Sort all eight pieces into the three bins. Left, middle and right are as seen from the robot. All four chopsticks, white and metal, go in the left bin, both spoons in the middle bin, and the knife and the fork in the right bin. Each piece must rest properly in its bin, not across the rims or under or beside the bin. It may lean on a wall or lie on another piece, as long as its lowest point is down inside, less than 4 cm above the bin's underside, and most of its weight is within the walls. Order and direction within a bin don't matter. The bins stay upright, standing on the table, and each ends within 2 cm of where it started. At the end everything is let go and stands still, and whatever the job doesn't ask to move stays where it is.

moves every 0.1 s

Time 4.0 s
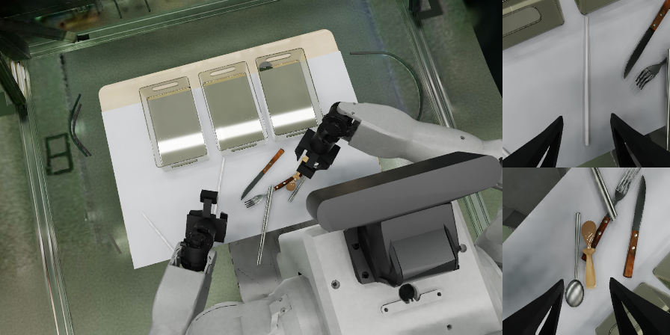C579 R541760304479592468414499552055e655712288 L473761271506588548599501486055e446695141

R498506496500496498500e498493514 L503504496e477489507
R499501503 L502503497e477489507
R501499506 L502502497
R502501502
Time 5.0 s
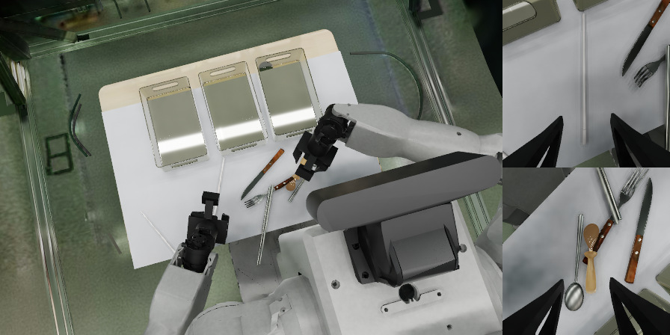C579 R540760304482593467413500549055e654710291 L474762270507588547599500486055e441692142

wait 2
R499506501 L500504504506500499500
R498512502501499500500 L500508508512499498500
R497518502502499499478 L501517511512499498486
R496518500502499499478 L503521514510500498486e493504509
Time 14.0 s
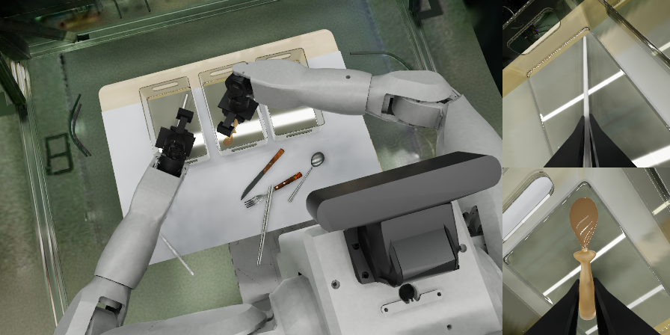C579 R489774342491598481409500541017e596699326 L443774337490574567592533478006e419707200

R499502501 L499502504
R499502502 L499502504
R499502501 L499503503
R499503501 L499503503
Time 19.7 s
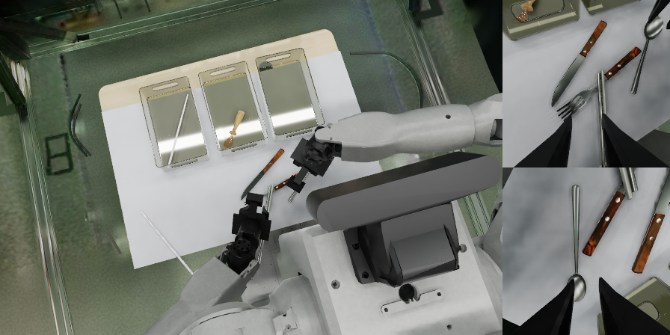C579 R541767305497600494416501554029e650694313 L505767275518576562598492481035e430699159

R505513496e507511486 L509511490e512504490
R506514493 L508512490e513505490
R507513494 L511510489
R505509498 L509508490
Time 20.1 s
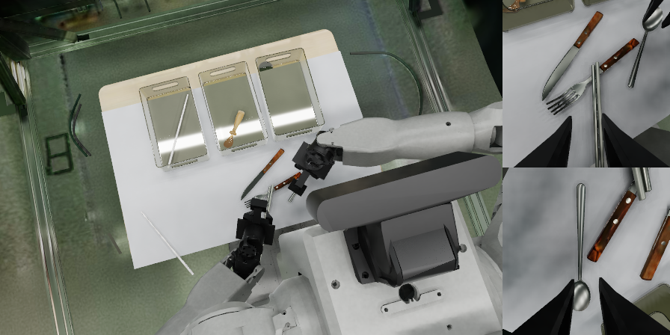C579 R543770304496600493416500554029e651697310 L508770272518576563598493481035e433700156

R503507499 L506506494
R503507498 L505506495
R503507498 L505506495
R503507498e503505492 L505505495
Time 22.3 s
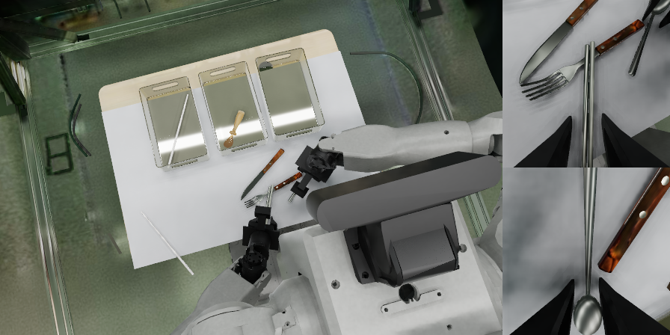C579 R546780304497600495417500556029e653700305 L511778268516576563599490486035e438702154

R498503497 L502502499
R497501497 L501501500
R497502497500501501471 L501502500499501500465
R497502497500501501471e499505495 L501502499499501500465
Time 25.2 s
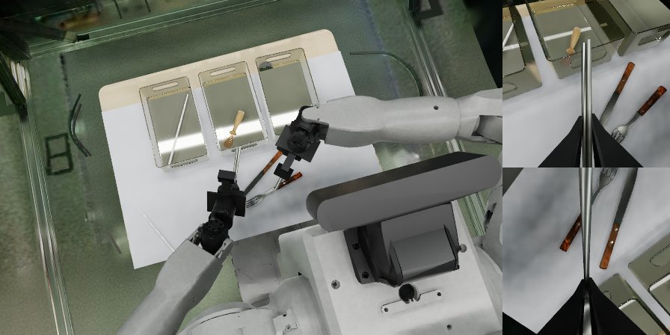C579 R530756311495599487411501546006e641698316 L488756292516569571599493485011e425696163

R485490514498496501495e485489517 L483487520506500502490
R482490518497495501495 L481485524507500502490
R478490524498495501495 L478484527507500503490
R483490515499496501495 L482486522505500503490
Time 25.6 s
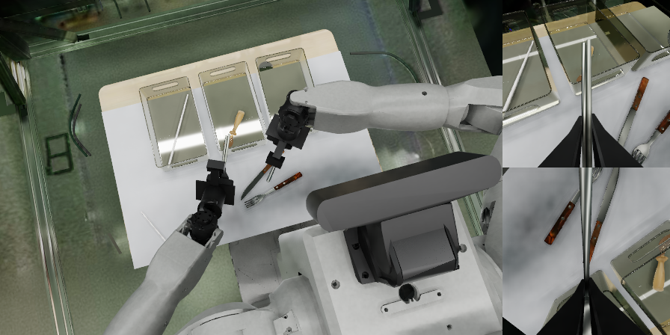C579 R522753318494598483408501539006e633695322 L479751302513563576599498484011e422696167

R484492512498496501495e484490514 L484487521504500502490
R483494515496495500495e481489515 L481486525503500502490e498505510
R478492525498494501495 L477485528503500504490e498506513
R483491518499496501495 L483485522504500503490
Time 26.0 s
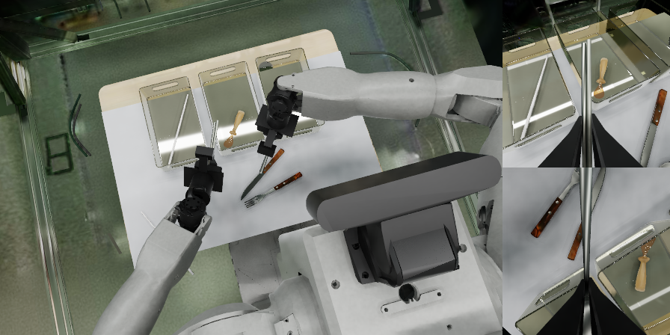C579 R515751324494597479406501533005e626692327 L472748310511561578599503484011e420697171

R484494514498496501495 L486488521502500502490
R482496516497495500495e479491512 L481489525500500503490
R479498520497494500495e474489514 L476489529499500504490
R483493517499496501495 L483485524502500503490
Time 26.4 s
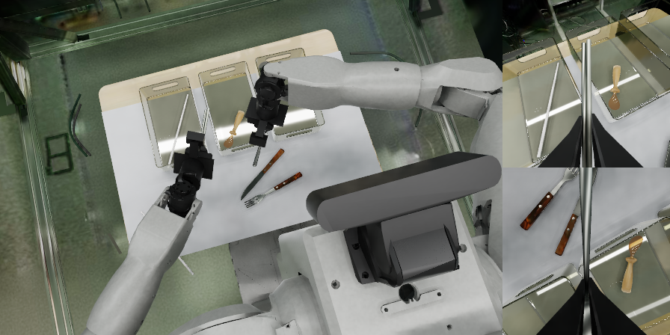C579 R510752328496596474403503526005e619690330 L465747317509563577598506483011e418698176

R482494517499496502495 L483487523500500503490
R481499517497495501495 L481492525497500504490
R479502521497495500495 L476492530496499505490
R484499512498496500495e481489509 L484487525499499503490
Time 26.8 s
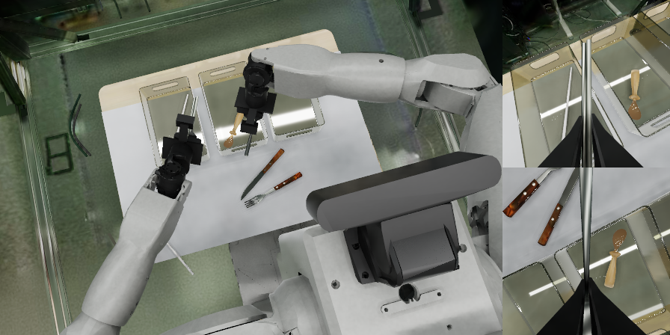C579 R501753336495595470402501520005e610689332 L456744327504567574598512484011e416701186

R484498513498496501495e481487510 L485491524498500503490
R482500519498495501495 L482498526495500504490
R478504525498496501495 L477503529493499505490e489498538
R484503512498497501495 L485493525498499503490e487492530
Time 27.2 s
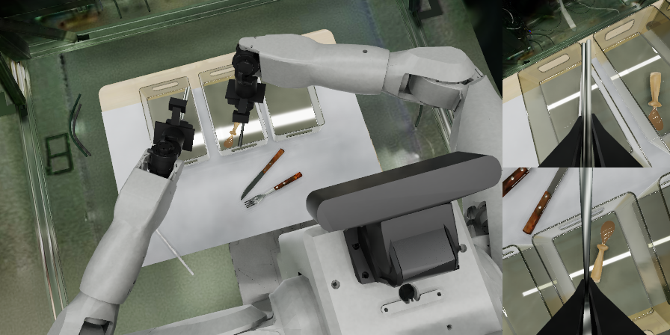C579 R496755342496594467401501514005e602687334 L451747334502573568598514483011e415702194

R485505509 L484501523499500503490e488491525
R484510513499498500495e477496502 L481514522498500503490
R482516519e472496501 L480521523498499503490
R487507511 L491510516
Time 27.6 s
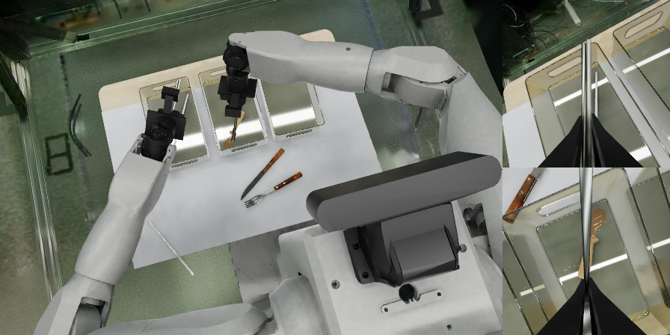C579 R490760347497594466401501512005e593686334 L443751342498575566597517483011e413701203

R489509506 L501515508e497498510
R490517507 L503524504e498498507
R491523510 L498530503
R494518504 L494516506
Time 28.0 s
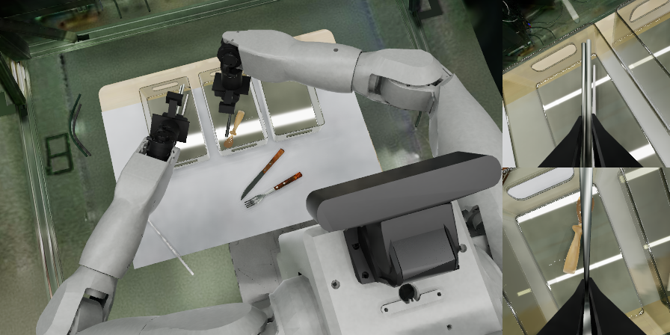C579 R485765352495594466401499512005e586687333 L443762343498576565597517482011e413702206

R497516499 L501515503
R498514500 L505516501
R500513501 L505516500
R501512500 L503512501e500501504
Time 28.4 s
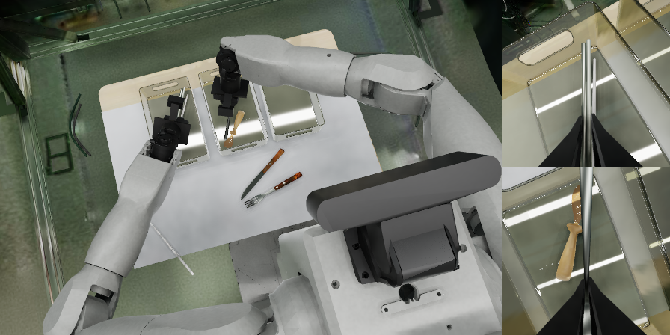C579 R484771352495594466401499512005e583690331 L443769344498576565597517483011e415704207

R500509499 L503508502e499499504
R500507500e498509494 L501505502
R500506500e498509494 L499502503
R501507498 L500501504
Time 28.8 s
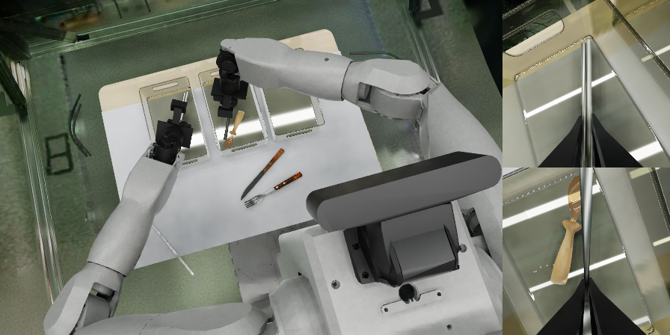C579 R484774352495594466401499512005e582692329 L443775343498576565597517483011e415704207

R501506499 L501503503
R500505500 L502503503
R501503500 L502501503
R500501499 L503500502
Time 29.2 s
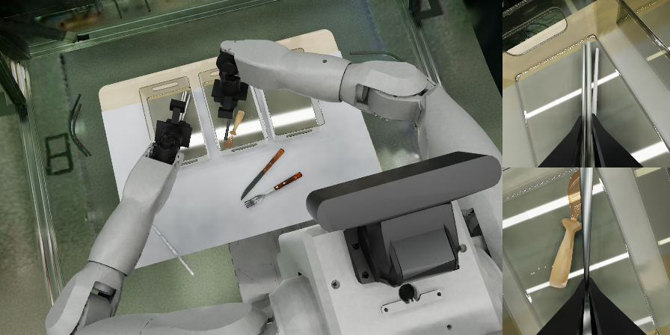C579 R484776352496594466401500512005e581693328 L443776343498576565597517483011e415705207

L503499501
L503499501
L503499501
L503499501
L503499501
hold
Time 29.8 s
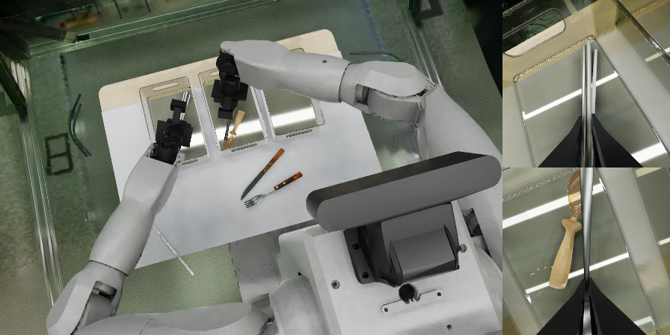C579 R484776352496594466401500512005e581693328 L443776344498575566597517483011e416705208

hold
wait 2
R501501500500500500514 L499499500500500500514
R501500500500500500514 L499499500500500500514
R501500500500500500511 L499500500500500500512
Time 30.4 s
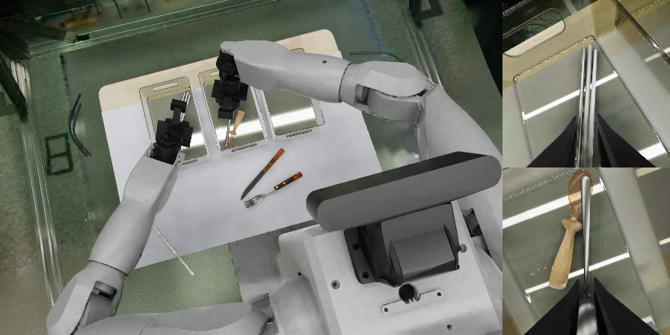C579 R484776352496594466401500512017e581693328 L443776344498575566597517483023e416705208

hold
hold
hold
hold
R503487489 L501480487502497499500
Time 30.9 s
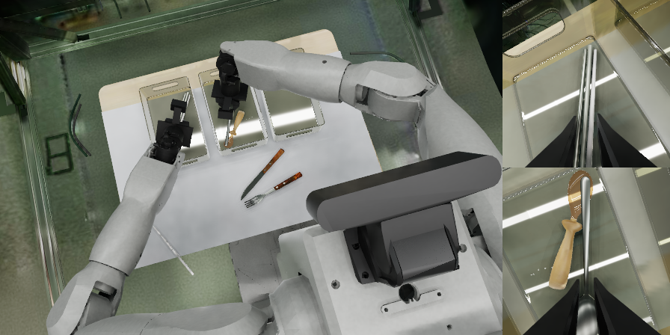C579 R484776350496594466401500511018e582693329 L444775344498575566597517484024e415704206

R506473478500502500500 L502460473504495499500
R511467473501506500500 L501457457507491498500
R514468475502509499500 L498475454507489499500
R512481488502506499500 L499486459505490498500e497485461
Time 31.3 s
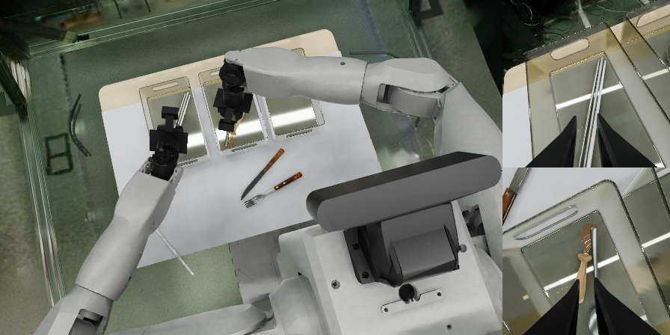C579 R487765339494594468402500519018e593692331 L442759334490568573598517497024e411697195

R509486491501505500500 L504489457504490497500e499486463
R508485488502507499500 L502490458504490497500e498483465
R505488489501504500500 L499493469502493498500e497485475
R506489490501504500500 L499493467502492498500e497484476
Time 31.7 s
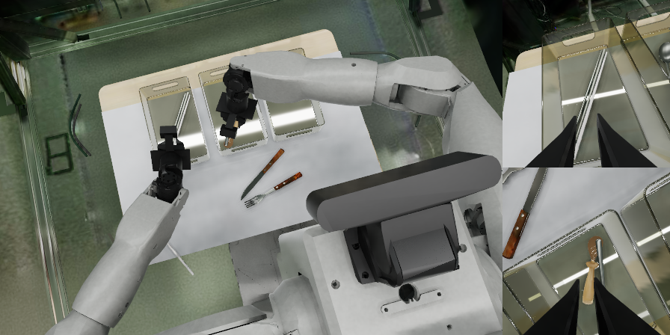C579 R489760334493595470403501525018e599691331 L443755321484564575599513509024e411693184

R506491494501505500500 L500495475502494499500
R509488489501506500506 L501497470501493498500
R511487485502507499506 L498498464501491498500
R513486481502507499500 L498498459501490497500
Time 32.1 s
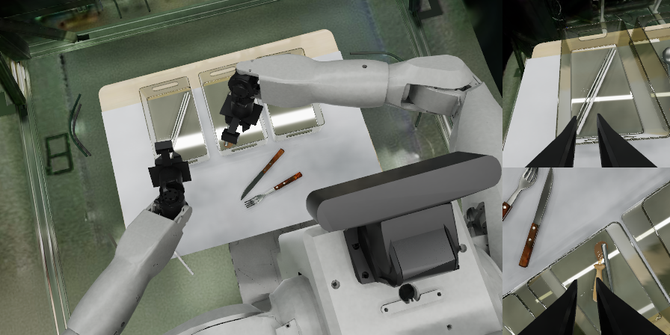C579 R493755329491596472406501534023e604691331 L442752311477561575597510522024e410687176

R509491486501505499500 L500502468499493498500
R510494487501505500505 L499503468499493498505e507492476
R512493484502507500505 L498503464499491497505e511493471
R516492479501508499500 L496503458500488496500e512490467
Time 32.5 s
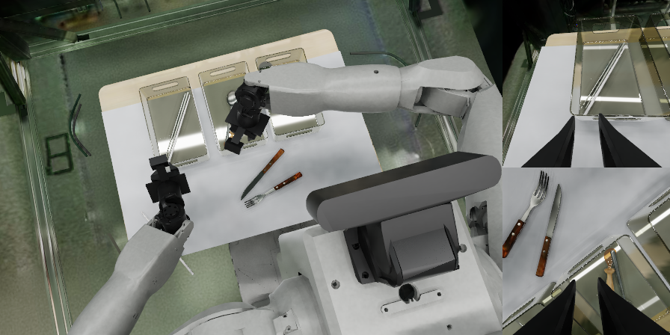C579 R496752323490596475408501540027e609691331 L440751303471561574595509530028e410683170

R511496486501506499500 L500508460498490496500e511492471
R512500487501505500505 L501511457497489495500e513492470
R514502484502507500505 L499512456497488495500
R519503478501508499500 L498512456497488495500
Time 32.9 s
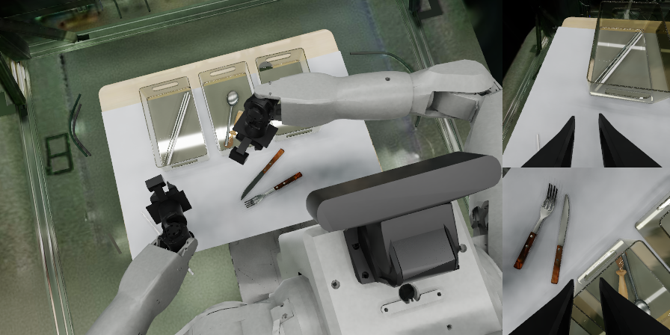C579 R501751316488597478413500550031e615692329 L439754287464564567589504544028e415680159

R513503485501506499500 L500511466497492496500e517497473
R512509487501505499500 L500512468496492496500e523503471
R513515488502507499500 L499514465495489495500
R517518483502508499500 L498515461495488494500
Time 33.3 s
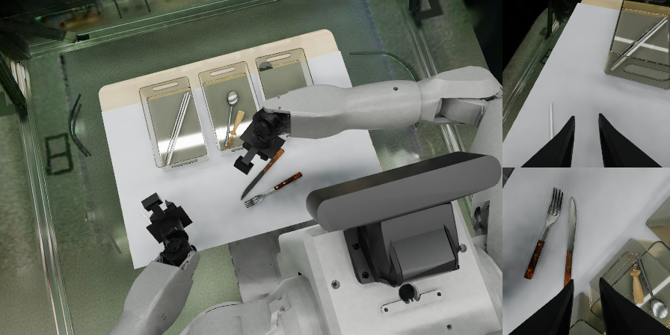C579 R506754310487597482418499557031e620695326 L438758274459570559583501556028e423680149

R513514486500505499500 L500511474496493496500e526504475
R509516491500504499500 L500513475496495497500e532508473
R507521494501504500500 L499516471497492496500
R507523494501504500500 L496518467496492497500
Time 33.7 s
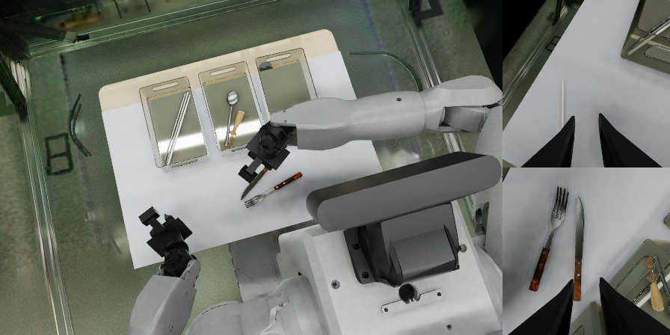C579 R509761306486598484421499561031e624699322 L437763265458574552578500563028e434681140

R508520493500503498500e507515485 L497515473496495498500e598534457
R506518496e504514487 L498517477498496498500e616541459
R502516496 L498520477499496498500e617539465
R502515499 L497523475498496498500e611534472
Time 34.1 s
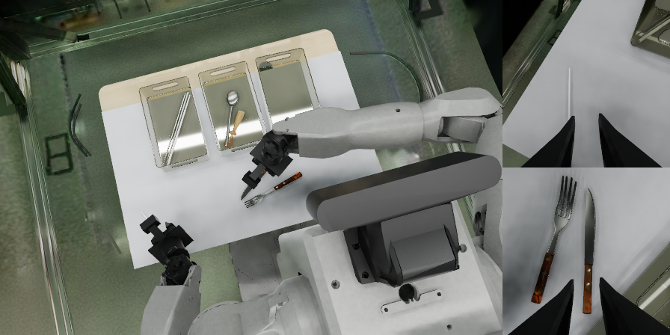C579 R511768304488598484423501563031e626703318 L437766260458575551577500564028e451687132

R500511501 L497525474498496498500e602529478
R500509500 L498524475498496499500e590524483
R499507499 L499523476498497499500e576519488
R500507498 L499520479498497499500e562514492
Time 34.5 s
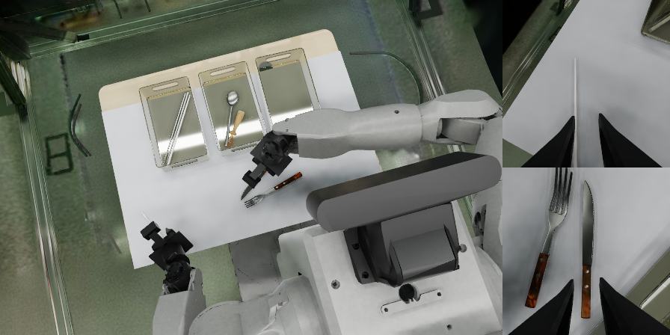C579 R511771305487598484423500564031e626705317 L437771256458576550576500565028e470692128

R499506499e501508492 L499517482498497499500e547510495
R500507499e501508491 L500513487e531506498
R500508497 L499509492
R500504499 L497504496
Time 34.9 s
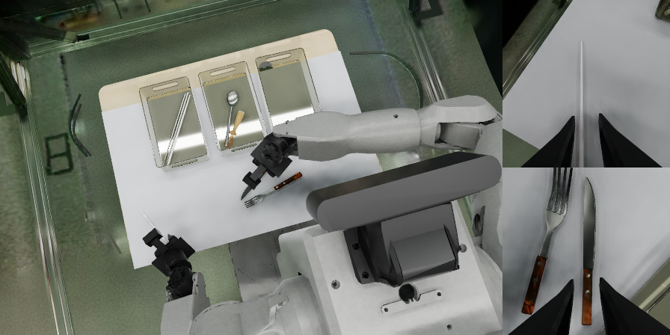C579 R512774304487598484423500564031e626707314 L437775252458577548575499567028e482695127

L497502497e509502500
L498500498e510502500
L499501497
L500501498
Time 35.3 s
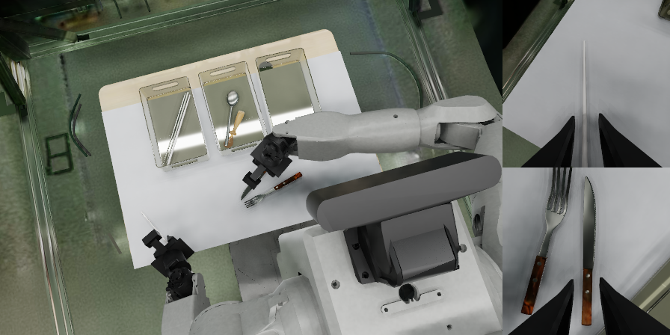C579 R511774304487598484423500564031e626707314 L437775251457577548574500567028e484695127

hold
hold
R499505499500501501500 L498504501
R499508498 L496508502
R500510496499502500500 L496508503500499500500e512511507
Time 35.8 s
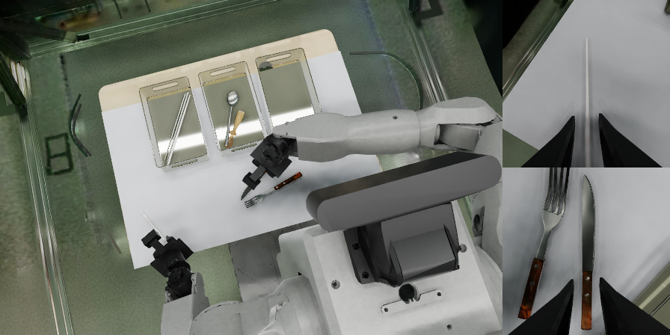C579 R511776304486598484423500564031e626708314 L436777251457577547575501567028e484696127

R499509496 L496506505e516513508
R499507497 L498505504
R499506498 L500506502
R500507499e500508492 L499506500
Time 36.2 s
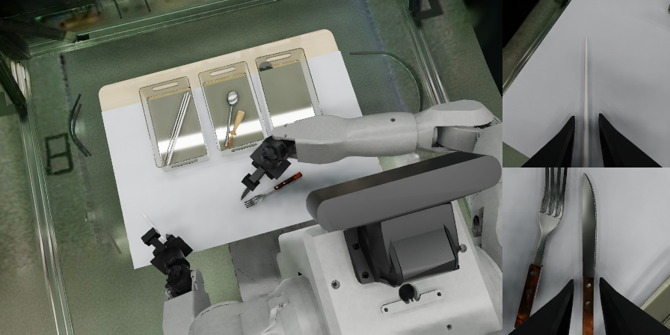C579 R511778303486598484424500565031e625709313 L435779253457577547574500567028e487699129

R500505499e500508492 L499505500e514507504
R501504496 L499505499e518507505
R501502497500500499469 L502505498500498499472
R500501499500500499469 L502505498499499499472
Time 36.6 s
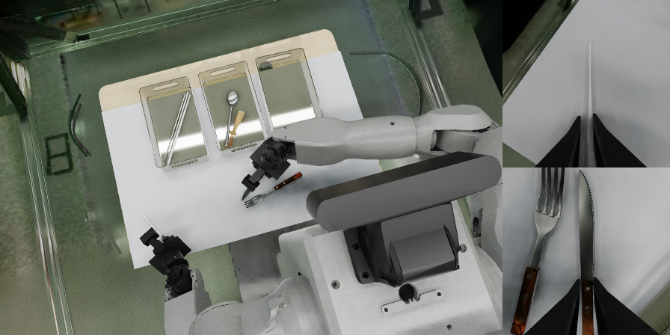C579 R511779303486598485424499565015e625711310 L433779252454576547573502568010e492701130

R500500500500500500484 L502505499500500498486
R501501499500500500487 L506504501500501497495e506503502
R501501500500500500487 L505504500500500498495e506503502
R500500500500500500487 L504504500500500498495
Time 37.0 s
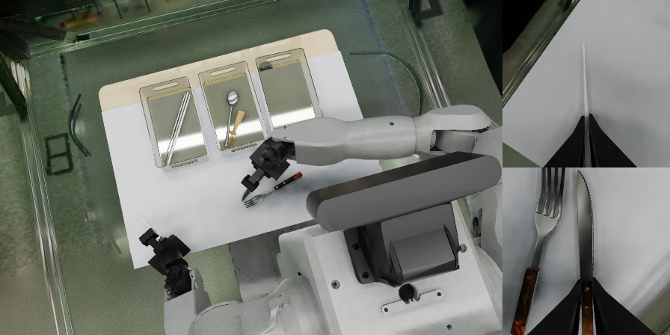C579 R510779303486598484424499565014e625711311 L433779252454576547573502568006e493701131

L504504500
L504504500
L504504499
L504504499
L504503500
L504503500
L504503500
L504503500
L504503500
R502478498 L506484511502503500495
R503455496 L508464523503506502495
R503441501 L507456538507511506495
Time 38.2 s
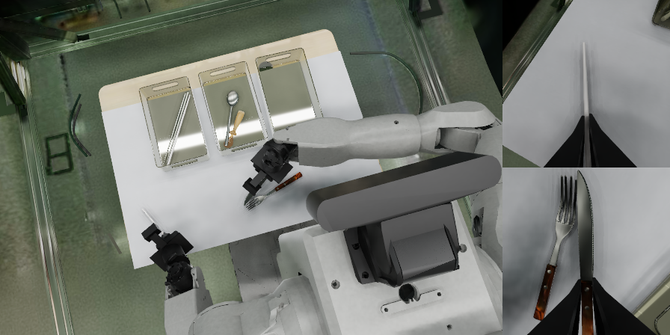C579 R512770299487598483423501564014e627708313 L436772258458575551577500564006e491702131

R502439511 L502458547510515509495e482508508
R505451515e507486511 L500469543507514508495e482512512
R506462516e507490507 L500474537505511507495
R506468515 L501475536506511506495
